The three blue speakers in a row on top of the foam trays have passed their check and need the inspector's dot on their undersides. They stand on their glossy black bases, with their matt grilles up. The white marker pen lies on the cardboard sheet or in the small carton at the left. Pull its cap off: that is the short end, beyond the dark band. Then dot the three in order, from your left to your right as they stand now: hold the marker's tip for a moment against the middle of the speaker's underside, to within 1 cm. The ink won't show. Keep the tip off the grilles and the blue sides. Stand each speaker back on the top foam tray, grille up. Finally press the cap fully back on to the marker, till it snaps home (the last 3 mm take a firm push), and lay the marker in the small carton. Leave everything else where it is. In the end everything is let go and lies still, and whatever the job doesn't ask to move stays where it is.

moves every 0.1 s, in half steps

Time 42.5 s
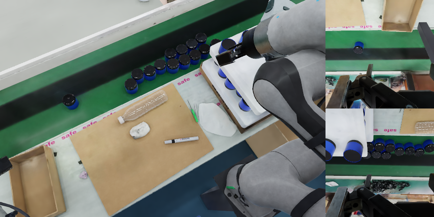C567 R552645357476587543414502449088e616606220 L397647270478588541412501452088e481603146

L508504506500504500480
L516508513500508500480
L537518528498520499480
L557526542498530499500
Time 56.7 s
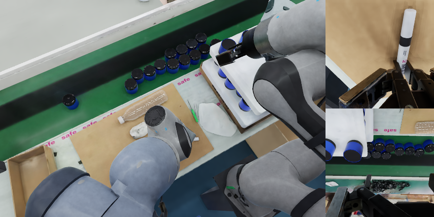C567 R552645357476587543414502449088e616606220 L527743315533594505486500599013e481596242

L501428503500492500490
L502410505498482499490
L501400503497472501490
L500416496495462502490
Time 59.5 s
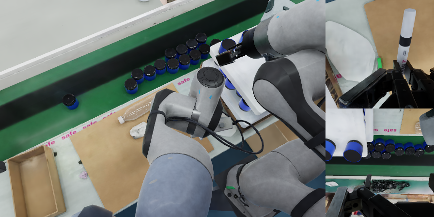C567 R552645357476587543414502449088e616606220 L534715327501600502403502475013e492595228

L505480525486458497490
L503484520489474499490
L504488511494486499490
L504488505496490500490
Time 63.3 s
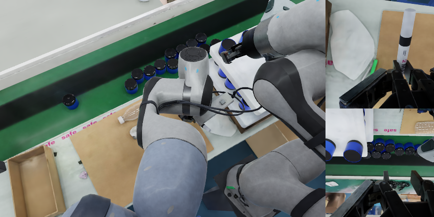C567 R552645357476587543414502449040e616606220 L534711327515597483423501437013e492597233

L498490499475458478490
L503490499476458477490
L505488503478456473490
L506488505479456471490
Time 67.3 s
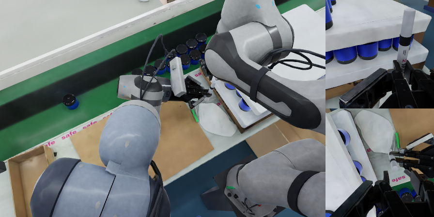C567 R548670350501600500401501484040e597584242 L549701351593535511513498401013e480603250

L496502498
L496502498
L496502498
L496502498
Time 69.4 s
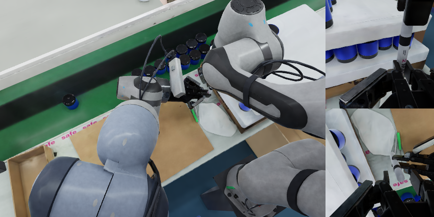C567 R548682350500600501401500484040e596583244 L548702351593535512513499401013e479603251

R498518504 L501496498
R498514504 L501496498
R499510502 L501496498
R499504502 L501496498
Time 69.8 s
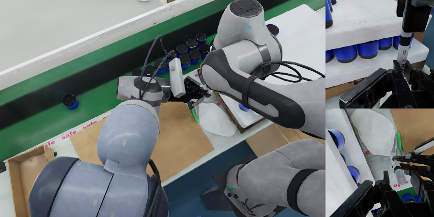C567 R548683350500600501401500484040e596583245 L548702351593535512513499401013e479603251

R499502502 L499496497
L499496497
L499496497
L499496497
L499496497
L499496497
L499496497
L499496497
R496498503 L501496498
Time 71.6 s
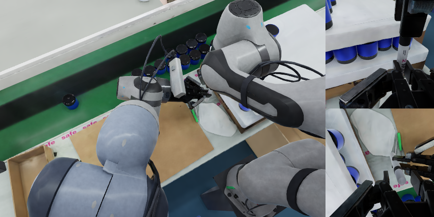C567 R548684351500600501401500484040e595583246 L548701350593535512513499401013e479603250

hold
hold
hold
hold
R501500498498500499460
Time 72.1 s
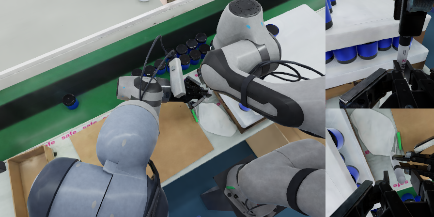C567 R548683351500600501401500484040e595583246 L548701350593535512513499401013e479603250

R501500498498500499460
R501500498498500499462
R501500498498500499478
R501500498498500499487
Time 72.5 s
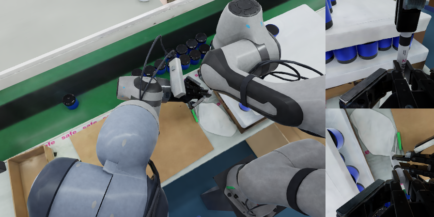C567 R548684351500600501401500484014e595583246 L548701350593535512513499401013e479603250

R501500498500500500487
R501498498500500500487
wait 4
R501492498 L500504500
R501486498 L500506500
R501466498 L500514500
R501448498 L498520499
R501426498 L498526499
R501406498 L497534501
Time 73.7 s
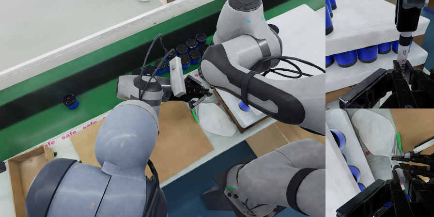C567 R548680351501600499401501484014e595583246 L549699350594533512513500401013e479602250

R512398508 L496538500
R523398516 L496534500
R549430532 L498518499
R575460543 L501504503
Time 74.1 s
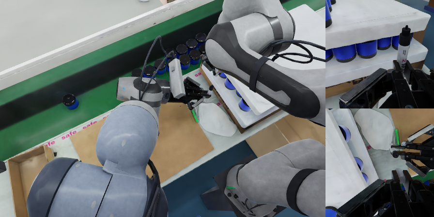C567 R549667355500600500401500485014e596583245 L548702350593535512513499401013e479603250

R580482541 L500500504
R585496545 L500498504
R585504550 L500498504
R585508559 L500496504
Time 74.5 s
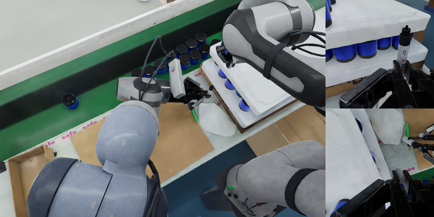C567 R561665361499600501401499486014e596583246 L548702350593535512513499401013e479603250

R568508552 L500496504
R568514557 L500496504
R569520562 L500496504
R573524564 L500498504
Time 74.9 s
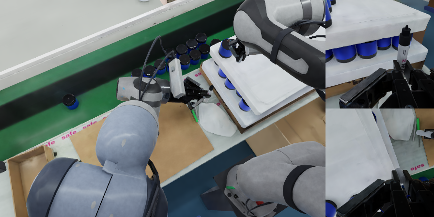C567 R570667368499600500401499486014e595581252 L548701350593535512513499401013e479603250

R574540562 L500498504
R573554560 L500498504
R555548546
R541556534500496496490
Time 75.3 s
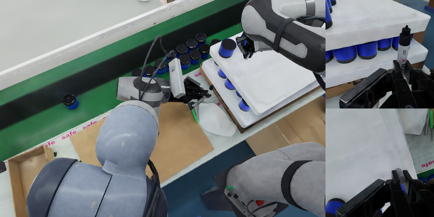C567 R578674375499600499401499486014e593579259 L548701350593534512513499401013e479603250

R528556523502494496490
R524556519502494496490
R521544511504494497490
R518542505
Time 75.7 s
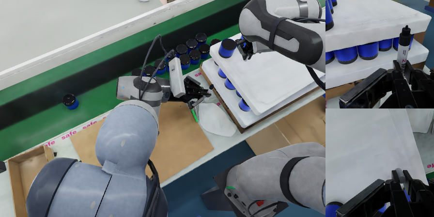C567 R580680378499600498401499486014e592578264 L548701351593534512514499401013e479603250

R515538501 L501504498
R513536497 L501504498
R513534496
R513532496
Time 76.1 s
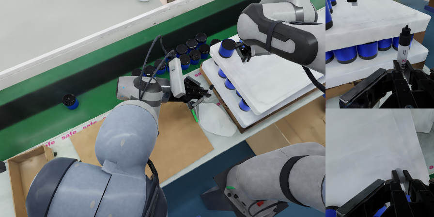C567 R580684378499600499401499486014e592578266 L548701350593535512513499401013e479603250

R513528497
R513526497
R513528497
R513526497
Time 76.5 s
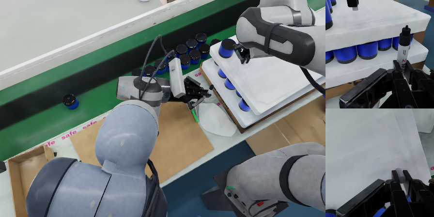C567 R580687378499600499401499486014e591578267 L548701350593535512513499401013e479603250

R513522497
R513516497
R513512497
R513510497
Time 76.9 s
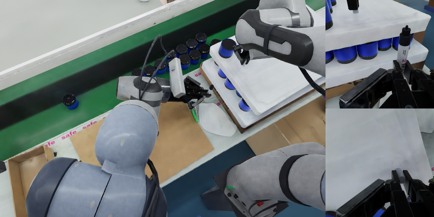C567 R581688378500600499401500485014e591578268 L548701350593535512513499401013e479603250

R511508496
R506506496
R504500497
hold
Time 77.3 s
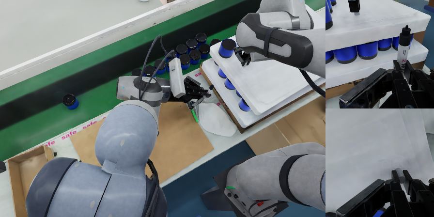C567 R582690378500600500401500483014e591578267 L548701350593535512513499401013e479603250

R501496498
R501496498
R499496497
R499496497
R499496497
R499496497
R499496497
R499496497
R499496497
R499496497
R499496497
R499496497
R499496497
R499496497
R499496497
hold
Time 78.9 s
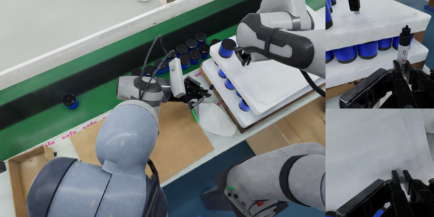C567 R582689378500600501401500483014e592578267 L548701350593535512513499401013e479603250

hold
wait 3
R500506500
R500510500
R500516500
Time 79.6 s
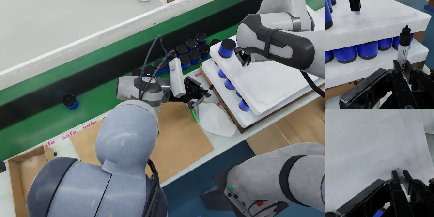C567 R582689377500600501401500483014e592578266 L548701350593535512513499401013e479603250

R501518503
R501520503
R502522505
R501524507
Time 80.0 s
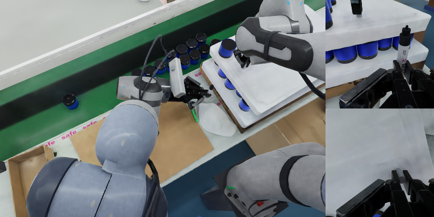C567 R582691376500600501401500483014e592578266 L548701350593535512513499401013e479603250

R503524508
R504526509
R504526511
R504530511
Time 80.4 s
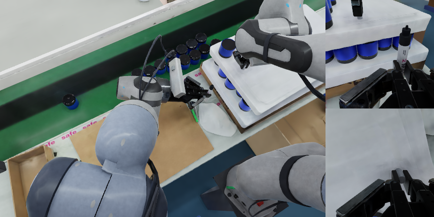C567 R581692376500600501401500483014e592578266 L548701350593535512513499401013e479603250

R500500500500500500490
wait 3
R500500500500500500526
R500500500500500500526
R500500500500500500526
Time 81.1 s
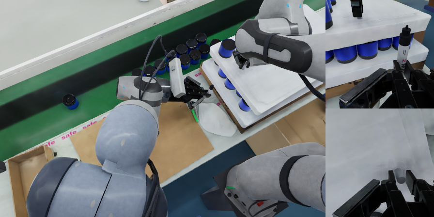C567 R581692376500600501401500483024e592578266 L548701350593535512513499401013e479603250

R500500500500500500516
hold
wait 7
R500492500
R500486500
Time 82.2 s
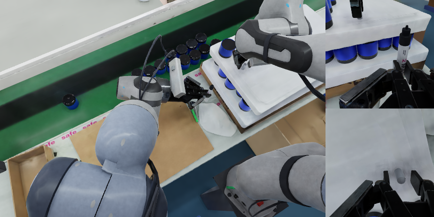C567 R581692376500600501401500483040e592578266 L548701350593535512513499401013e479603250

R500460500
R500438500
R497408501498502499500
R495386506498504499500
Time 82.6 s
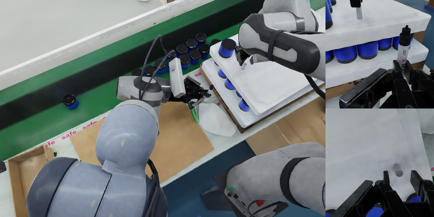C567 R582687376499600502401500483040e593578263 L548701350593535512513499401013e479603250

R480392521498514499540
R469408534496524498540
R451446552494538499540
R438476565493544501534
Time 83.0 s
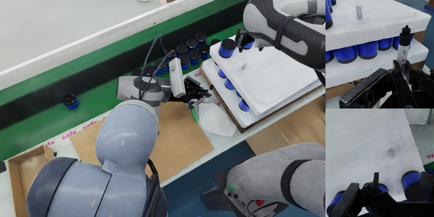C567 R579670380500600505400500494074e593579260 L548701350593535512513499401013e479603250

R444500557490536502520
R444516561488534501508
R447522560487532503500
R448520559489532504500
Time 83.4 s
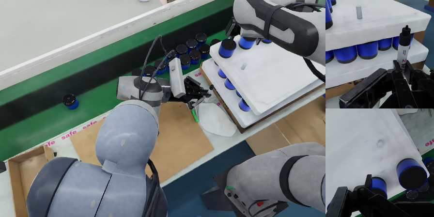C567 R575670385501600504400501508088e590578266 L548701350593535512513499401013e479603250

R451518552492526503500
R457518545492522503500
R459518540494520504500
R461518536494518504500
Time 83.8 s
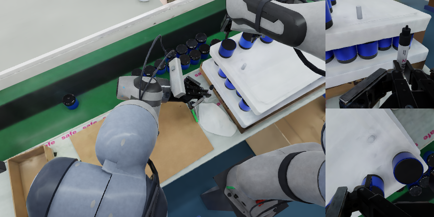C567 R572672390502600502402502519088e588577273 L548701350593535512513499401013e479603250

R462518535494516504500
R462520535495514504500
R464524531495512504500
R465526529495510504500
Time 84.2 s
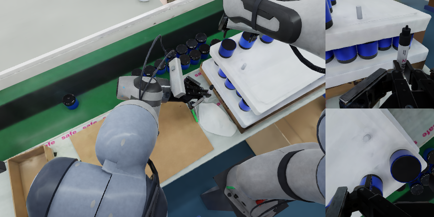C567 R570673391502600502403502524088e587577275 L548701350593535512513499401013e479603250

R469524527495508504500
R469520525495508504500
R470516523495506504500
R470512523495506504500
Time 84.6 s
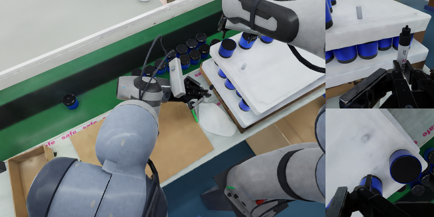C567 R570674392502600502403502525088e586577276 L548701350593535512513499401013e479603250

R470512523495506504500
R470512523495506504500
R471514521495506504500
R471514521495506504500
R471514521495506504500
R471514521495506504500
R471514521495506504500
R477514520495504504500
R484512514
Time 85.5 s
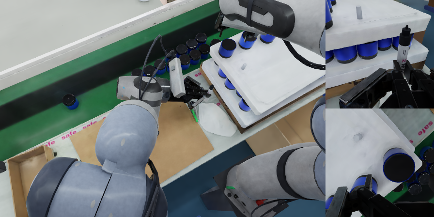C567 R567675394500600501404500527088e586578279 L548701350593535512513499401013e479603250

R492508507
R496502503
hold
R497498496
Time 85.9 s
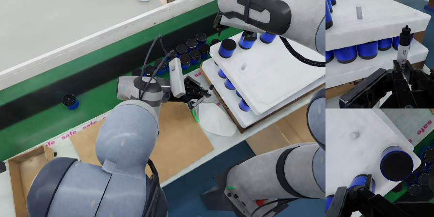C567 R566676395500600500404500527088e585578281 L548701350593535512513499401013e479603250

R498498495
R498500495
R499500493
R501500494
R501500494
R501500494
R501500494
R501500494
R500510491
R499520488
R501544485
R501564485
R500572491
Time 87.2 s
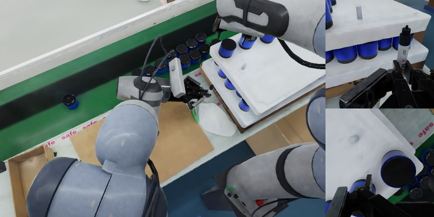C567 R566680394500600499404500527088e585578282 L548701350593535512513499401013e479603250

R501570494
R501554498
R501538498
R500520500
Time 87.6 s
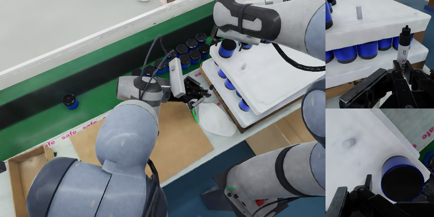C567 R566688393500600498404501527088e584578284 L548701350593535512513499401013e479603250

R503510499
R503506499
R501506498
R501506498504500500460
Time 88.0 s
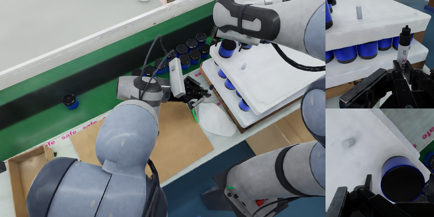C567 R566688394500600498404501527087e584578284 L548701350593535512513499401013e479603250

R501506498504500500460
R501506498503500499460
R502506496503500499460
R503502495502500501460
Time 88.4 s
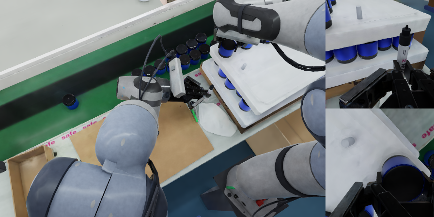C567 R566688394500600499404500527060e584578284 L548701350593535512513499401013e479603250

R503502495502500501460
R503500495503500499460
R503500495
R503500495
R503500495
R503500495
R503488495
R503474495
R502442492
R499412488
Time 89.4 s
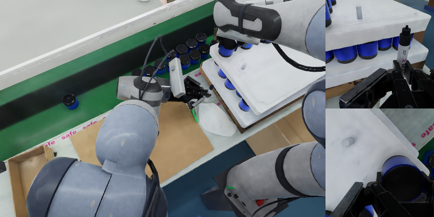C567 R566687394500600499404500528060e584578284 L548701350593535512513499401013e479603250

R491390464
R482380444
R475404422
R470432409
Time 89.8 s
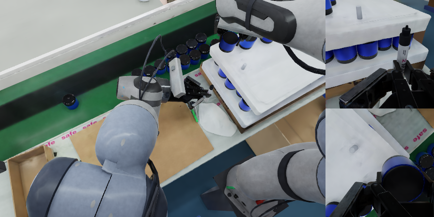C567 R562672388499600500404499528060e587577273 L548701350593535512513499401013e479603250

R472458401
R485480423
R486492421
R484496416
